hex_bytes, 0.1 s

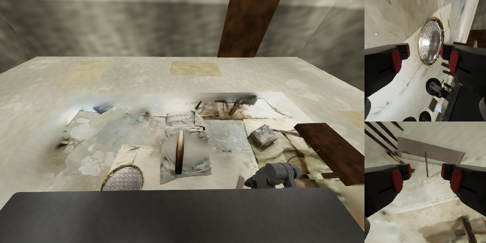R 492 961 175, 1 100 0, 36 0 93, 106. L -554 893 69, 42 65 63, 37 -76 53, 106. Base. Camera 1007, 1 74 67, 100 -2 0

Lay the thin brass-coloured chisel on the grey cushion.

80780382B8008008002E1800800800800800800007800800800
